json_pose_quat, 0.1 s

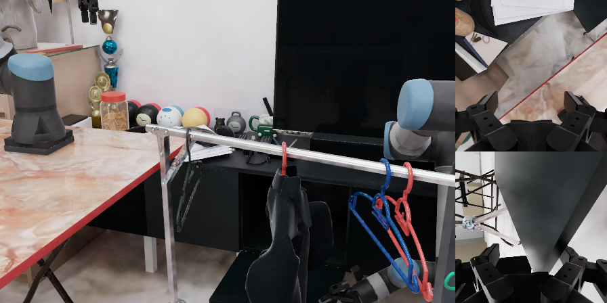R 152 -247 220, -38 82 -43, 21 -37 -90, 79. L 325 594 1061, 0 0 -100, -69 -72 0, 85. Camera -1286 -336 1213, 91 26 -32, 27 -96 0
{"right": {"position": [0.152, -0.247, 0.220], "rotation": [0.525, -0.821, -0.197, 0.107], "gripper": 0.079}, "left": {"position": [0.325, 0.594, 1.061], "rotation": [0.000, 0.928, -0.373, 0.001], "gripper": 0.085}}

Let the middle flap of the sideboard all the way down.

{"right": {"position": [0.162, -0.256, 0.209], "rotation": [0.508, -0.829, -0.219, 0.088]}}
